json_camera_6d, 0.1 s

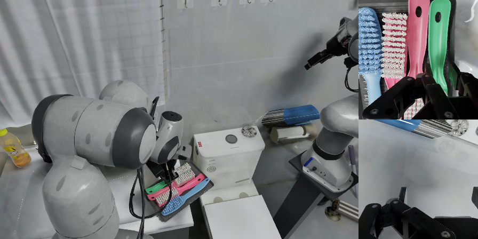R 569 -232 1064, -23 36 91, -86 36 -36, 87. L -59 248 1052, -11 76 64, -59 -57 57, 29. Camera 966, 0 -71 -71
{"right": {"position": [0.569, -0.232, 1.064], "rotation": [0.455, 0.862, -0.224, -0.860, 0.361, -0.361], "gripper": 0.087}, "left": {"position": [-0.059, 0.248, 1.052], "rotation": [-0.800, 0.315, -0.511, -0.590, -0.567, 0.575], "gripper": 0.029}}

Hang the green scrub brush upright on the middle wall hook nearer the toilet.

{"right": {"position": [0.569, -0.232, 1.064], "rotation": [0.455, 0.862, -0.224, -0.860, 0.361, -0.361], "gripper": 0.087}, "left": {"position": [-0.058, 0.257, 1.063], "rotation": [-0.797, 0.318, -0.514, -0.594, -0.567, 0.571], "gripper": 0.029}}
